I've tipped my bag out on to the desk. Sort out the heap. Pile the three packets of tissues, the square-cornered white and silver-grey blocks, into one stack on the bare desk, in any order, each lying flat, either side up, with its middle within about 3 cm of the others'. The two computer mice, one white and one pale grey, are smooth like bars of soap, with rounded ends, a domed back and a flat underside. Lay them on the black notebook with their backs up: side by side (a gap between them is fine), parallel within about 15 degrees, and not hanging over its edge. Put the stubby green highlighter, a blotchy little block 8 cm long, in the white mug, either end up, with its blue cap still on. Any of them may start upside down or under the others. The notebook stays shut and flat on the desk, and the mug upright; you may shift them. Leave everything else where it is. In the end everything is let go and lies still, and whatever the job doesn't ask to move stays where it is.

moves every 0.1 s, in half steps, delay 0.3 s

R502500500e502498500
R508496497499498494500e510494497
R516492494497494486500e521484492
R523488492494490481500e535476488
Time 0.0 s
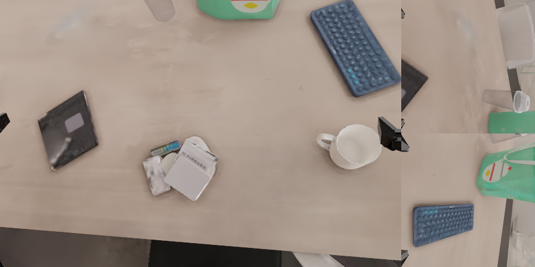C570 R564631298476557579596501528107e536617185 L348632316535559573590500456107e362622205

R529482491493488475500e545466487
R533480491493484471500e551458485
R531476491491480467500e559448486
R532474495488476461500e565440491
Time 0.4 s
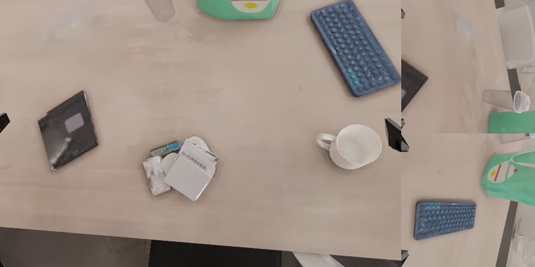C570 R567628297479561576593490534107e542612183 L348632316535559573590500456107e362622205

R526470499486470457500e570430497
R519468504483466455500e573420505
R509468509481462454500e572412513
R497470514479456452500e571406523
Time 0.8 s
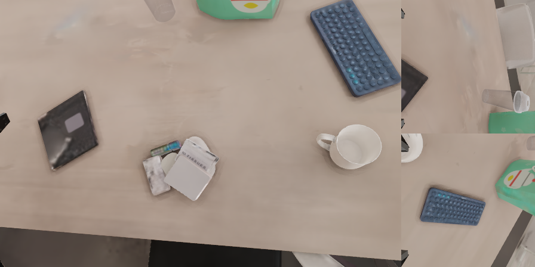C570 R573622296484572568580470551107e554600182 L348632316535559573590500456107e362622205

R486474520479452450500e566402535
R472482523477448450500e559400550
R456490527473442453500e553398565
R445500528471438453500e545400582
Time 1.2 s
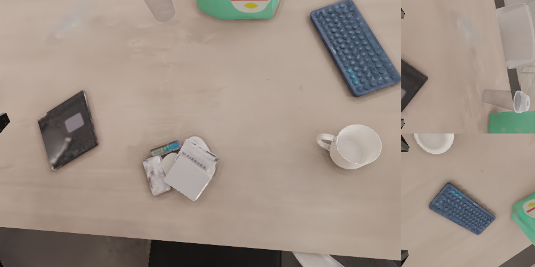C570 R573615300492584553547456576107e568582187 L348632316535559573590500456107e362622205

R434510527471434453500e532408595
R420520524469432455500e519416609
R410530519467430455500e506426620
R399540512467426457500e493440629
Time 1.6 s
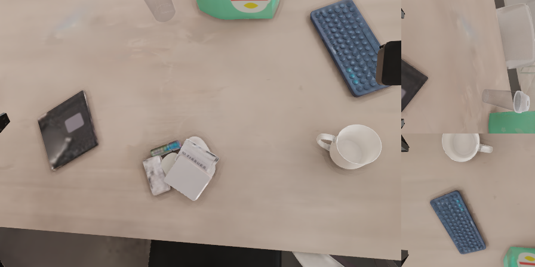C570 R561615305504594535494465594107e577563203 L348632316535559573590500456107e362622205

R392550505468424461500e479454633
R391554497470424463500e466466634
R384560488470424467500e453482633
R379562478471424469500e441498631
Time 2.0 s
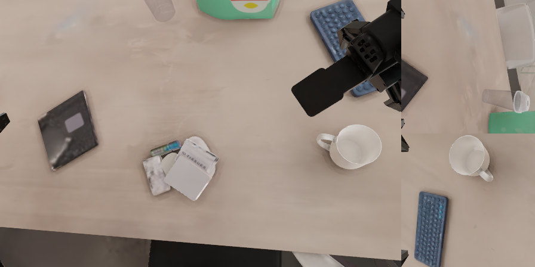C570 R542621308519596519440496580107e576551227 L348632316535559573590500456107e362622205

R376562470475424472500e430512624
R376562463477424476500e421524613
R377560454478426480500e414534603
R378556448480430484500e409542592
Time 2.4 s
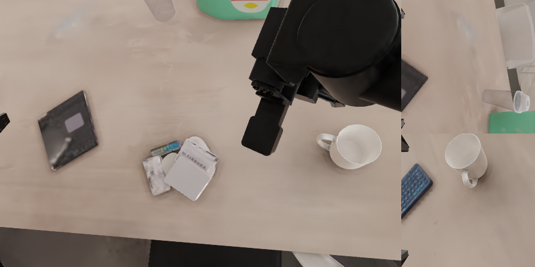C570 R518633305532593515410525535107e565549252 L348632316535559573590500456107e362622205

R379552442484434486500e407546578
R383546438487436489500e406550566
R389538437487438493500e409550552
R397532438490444497500e414548539
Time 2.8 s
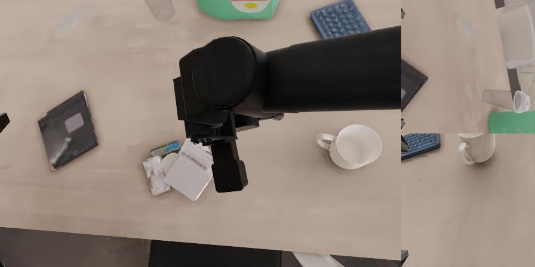C570 R493644295536591521410539484107e548555271 L348632316535559573590500456107e362622205

R405526437494450499500e419546530
R413520441494456501500e426542522
R424514443494462503500e433536515
R435510454496468502500e443530510
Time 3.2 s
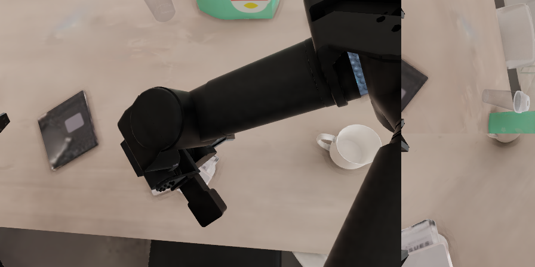C570 R473651282530591528425541447107e531564280 L348632316535559573590500456107e362622205

R448506461498474502500e454526505
R463504472500482502500e466518503
R478502484500490502500e480510502
R491500493e492506501
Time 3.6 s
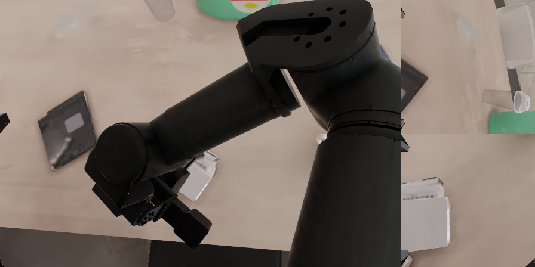C570 R460653273521592532440538430107e520570283 L348632316535559573590500456107e362622205

R496500496
hold
hold
hold
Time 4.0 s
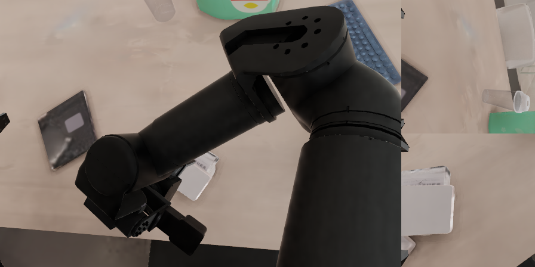C570 R457653271520593532442538427107e516572283 L348632316535559573590500456107e362622205

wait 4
R500522504
R501544508500500498500
R507554507
R507552507
R509548507
R509546507
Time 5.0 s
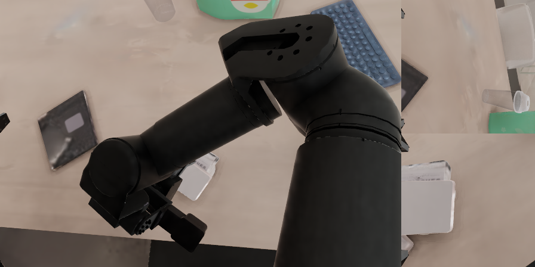C570 R456660272519592533443538427107e515575283 L348632316535559573590500456107e362622205

R507538505
R506530503
R504516500500502498460
R504506500500502498460e502512496
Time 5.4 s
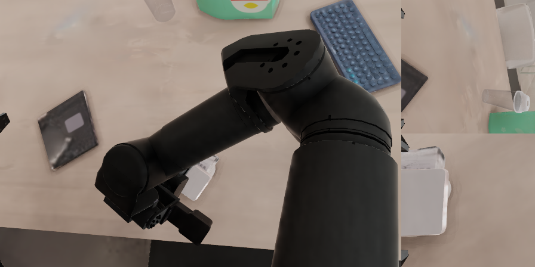C570 R457668274520592533443538427107e515579282 L348632316535559573590500456107e362622205

R502502500500502500460
R502502502500502500460
R502502502500500500460
R502500502500500500460
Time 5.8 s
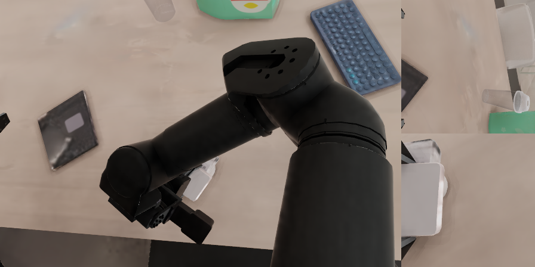C570 R458670273520592533443538428080e514580281 L348632316535559573590500456107e362622205

R502500502500500500460
R502486502
R500472500
R500442500
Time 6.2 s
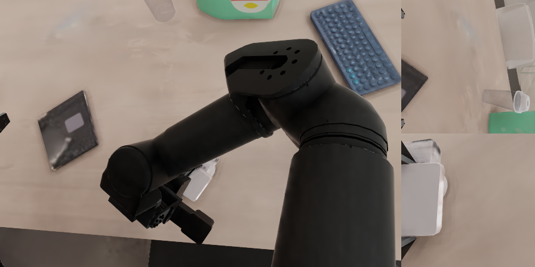C570 R458670274520592533443538428080e515580281 L348632316535559573590500456107e362622205

R502420502
R527432509
R552452513
R566464511
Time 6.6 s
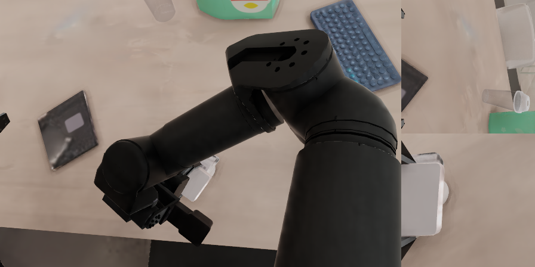C570 R459660273521592532443538428080e519576281 L348632316535559573590500456107e362622205

R537478506e530458501
R539488508e530458497
R561490510
R576490512
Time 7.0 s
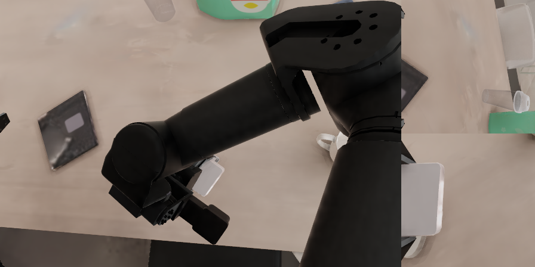C570 R468653276520592532442538428080e529568281 L348632316535559573590500456107e362622205

R551492507
R549492507
R561492508
R573490511
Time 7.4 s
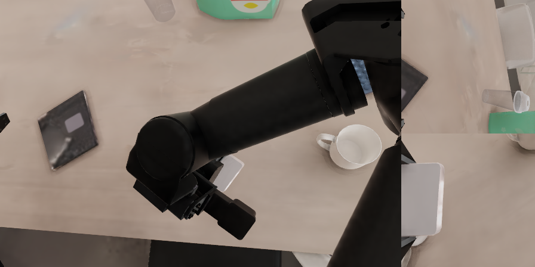C570 R480651278520592533442538428080e538562277 L348632316535559573590500456107e362622205

R549492507e538476476
R549492509
R561490510
R571490511
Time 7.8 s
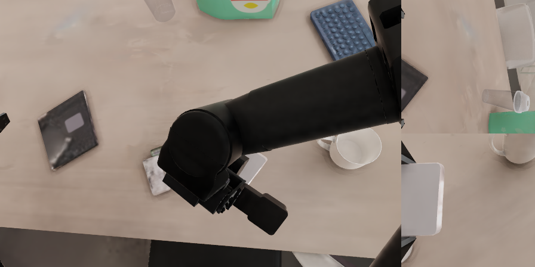C570 R492650280520592532442538428080e549558271 L348632316535559573590500456107e362622205

R549492507
R541492506
R537494504
R535494504
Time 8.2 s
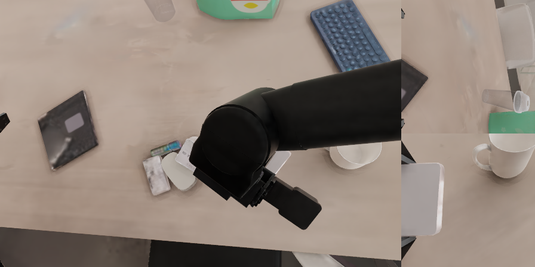C570 R503649282520592533442538428080e557554264 L348632316535559573590500456107e362622205

R528496503
R522496502
R518496500
R514498501
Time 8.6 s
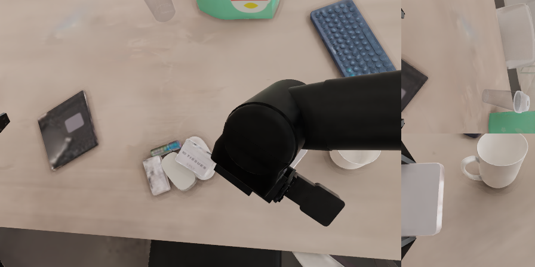C570 R510648283520592533443538428080e562553259 L348632316535559573590500456107e362622205

R512498501
R510498501
R510498501
R510498501
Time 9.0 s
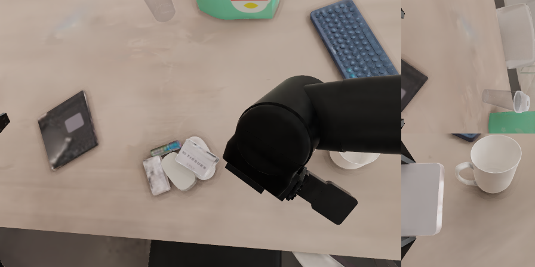C570 R513647283520592533442538428080e564552256 L348632316535559573590500456107e362622205

R508498499
R504498500
hold
hold
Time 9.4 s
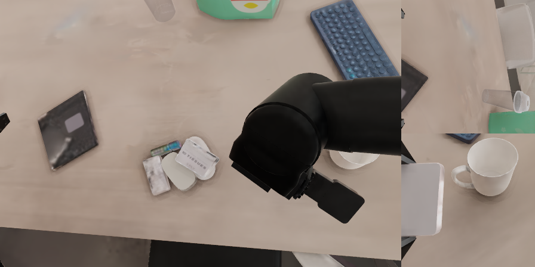C570 R515647284520592533442538428080e565552254 L348632316535559573590500456107e362623205

hold
L504500502e500500502
L521502508500506500500e501502508
L544506518500512498500e502504516
L567508527500518498500e505506526
L586508531500524500500e505508532
L606506533500530500500e506508540
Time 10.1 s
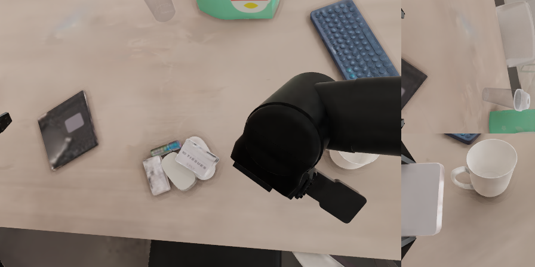C570 R515647284520592533443538428080e565552254 L352632317538559571588500453107e362623207

L624506532500536500500e507508546
L638506530500540500500e507508550
L649504523498542502500e509508553
L656502512499546506500e512506557
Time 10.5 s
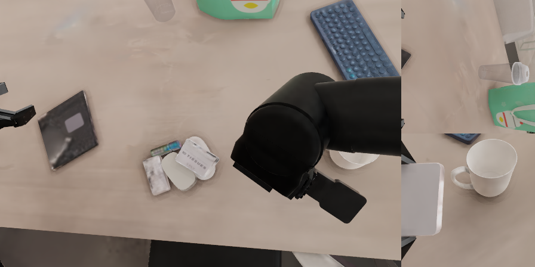C570 R515647284520592533443538428080e565552254 L372634323551559562577500437107e363625213

L663502501501548508500e512504557
L662504489503550510500e512502557
L660506476503552514500e514500557
L651508462502554518500e514498559
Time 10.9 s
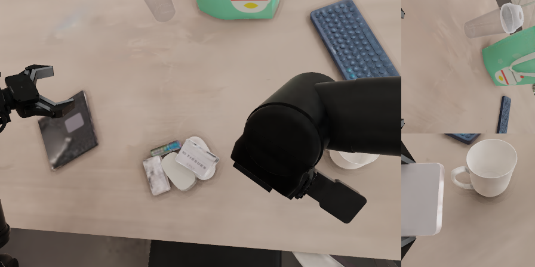C570 R515647284520592533443538428080e565552254 L402635326565562544554502416107e366626224

L642510451502554520500e512494559
L629516443504552522500e512492555
L614522434504550524500e511492549
L597526430505550526500e509490547
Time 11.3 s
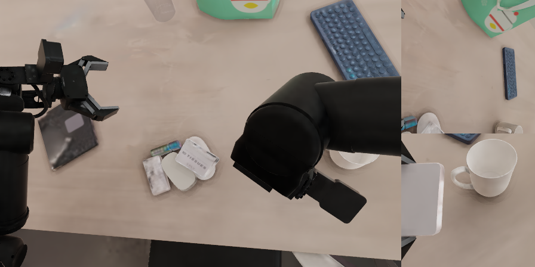C570 R515647284520592533443538428080e565552254 L432637319569569519520507402107e368625235

L579530428507548525500e507488546
L561534429507544525500e504488540
L545538431507540527500e506488536
L534538436507536527500e505488534
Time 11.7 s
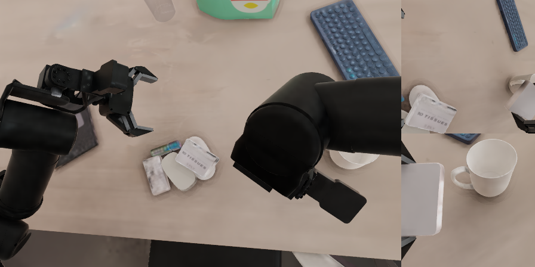C570 R515647284520592533443538428080e565552254 L452642305559580499484511402107e370624244

L522536441507534525500e503488530
L511534451506530521500e501488526
L502530460506524519500e498490520
L497526468506518516500e500492516
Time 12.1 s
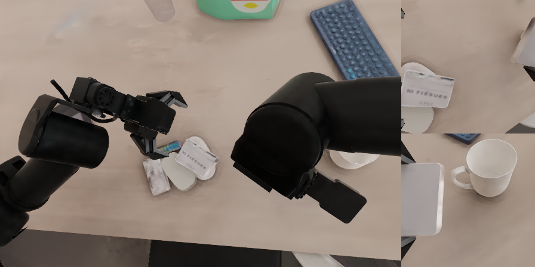C570 R515647284520592533443538428080e565552254 L460649292542590490457510410107e371621251

L498520478503514512500e499494512
L497512488501508508500e501496508
L500504496e500498504
hold
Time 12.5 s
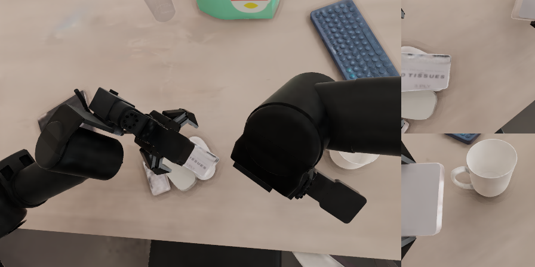C570 R515647284520592533443538428080e565552254 L460655285530594488444507418107e372620254

hold
hold
hold
L502512498502500500483
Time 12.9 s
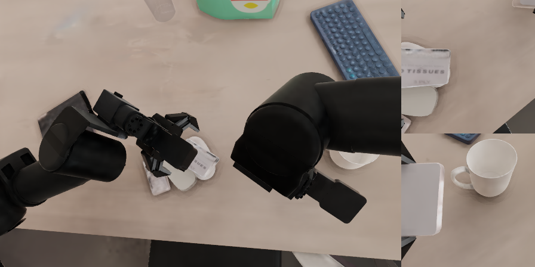C570 R515647284520592533443538428080e565552254 L460655285529595488443507418107e372620255

L506524497504500500483
L505530493504500500486
L503522494e489492509
L503522494502500500492e487488513
L500524500504500502493
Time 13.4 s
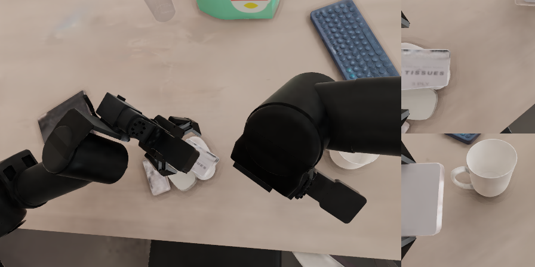C570 R515647284520592533443538428080e565552254 L461658285529595490443509418090e371620255

L502528496502500500494
L502530498
L502532496
L502522496
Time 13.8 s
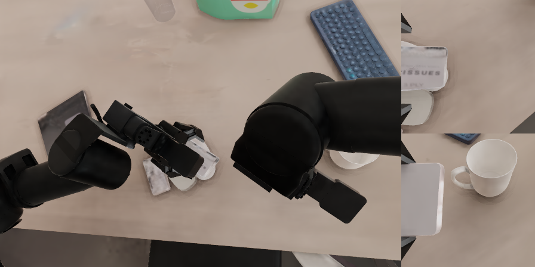C570 R515647284520592533443538428080e565552254 L462663285530595492443511418083e370619255

L504518496e499496506
L504518496e499496506
L498512500502500502460
L498506500500500502460
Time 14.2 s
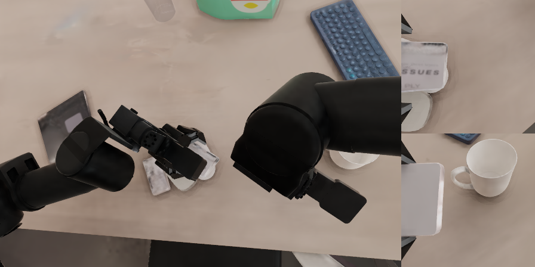C570 R515647284520592533443538428080e565552254 L463668284530595492443511418082e370620254

L500502500500500500460
L498502500500500500460
L498502500500500500460
L498502498500500500460
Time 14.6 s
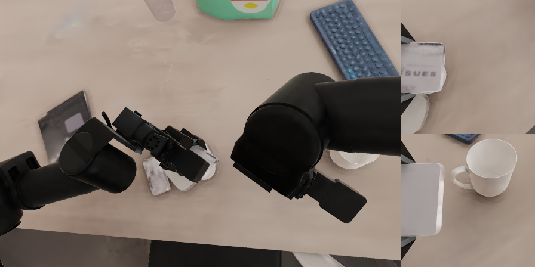C570 R515647284520592533443538428080e565552254 L463669284529595492443511418056e370619255

L498502498500500500460
L498490500
L498478500
L500480502
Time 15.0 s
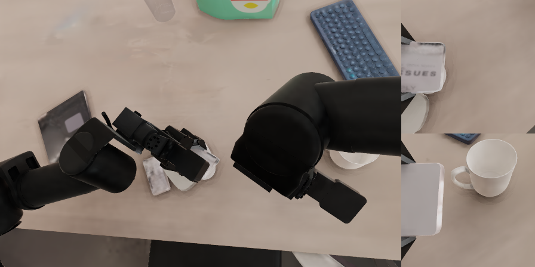C570 R515647284520592533443538428080e565552254 L463669284530595492443511418055e370619255

L502476502
L500470502
L502466504
L502466504
